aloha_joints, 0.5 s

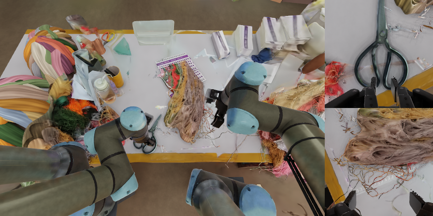R joints 73 -107 137 -121 -90 95, 338 -241 172, 0 0 -100, 94 -35 0, 87. L joints 27 -100 151 -141 -90 145, 242 100 79, -1 0 -100, -45 -89 0, 28. Camera 78 7 813, 42 0 -91, 0 -100 0
[0.476, -1.744, 2.628, -2.454, -1.574, 2.526, 0.32, 1.279, -1.861, 2.395, -2.107, -1.577, 1.656, 1.00]

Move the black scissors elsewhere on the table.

[0.477, -1.556, 2.683, -2.698, -1.572, 2.508, 0.61, 1.279, -1.861, 2.394, -2.107, -1.577, 1.656, 1.00]
